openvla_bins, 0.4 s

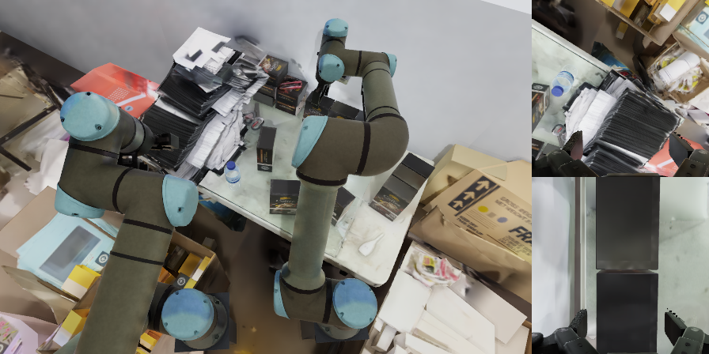R 215 -301 1208, -1 51 86, -50 74 -45, 80. L -285 -75 776, -5 6 100, -100 5 -5, 87. Camera 1041, 0 -51 -86

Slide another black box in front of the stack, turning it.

128 117 110 128 128 128 233 128 128 128 128 128 128 254
